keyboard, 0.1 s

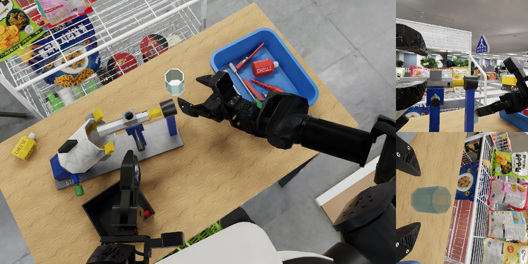R -31 1013 500, -66 48 57, 65 0 76, 79. L -152 846 244, 0 0 100, 2 100 0, 38. Camera 1077, 0 94 34, 100 0 0

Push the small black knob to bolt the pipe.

L> d2 f16 e3 x1
